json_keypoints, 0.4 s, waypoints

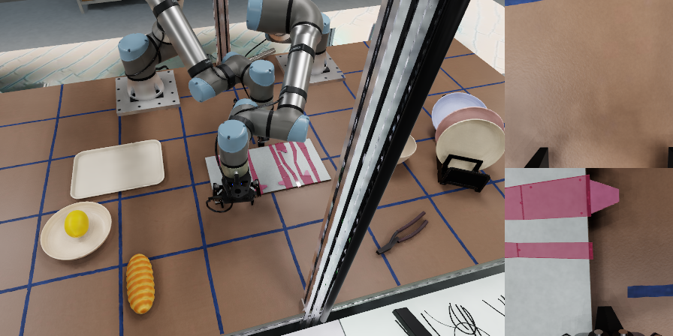R 436 18 17, 0 0 -100, -100 4 0, 0. L 669 -124 0, -1 0 -100, -13 -99 0, 88. Camera 1324 -241 918, -65 16 -75, 25 97 0
{"right": {"points": [435.9, 17.9, 136.9, 446.0, 17.2, 16.9, 425.9, 17.9, 16.9]}, "left": {"points": [669.5, -124.2, 119.7, 661.6, -177.9, -0.3, 675.9, -70.5, -0.3]}}

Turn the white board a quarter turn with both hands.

{"right": {"points": [435.9, 18.1, 136.9, 446.0, 17.4, 16.9, 425.8, 18.1, 16.9]}, "left": {"points": [669.6, -124.7, 123.2, 661.9, -178.4, 3.3, 676.5, -71.3, 3.1]}}
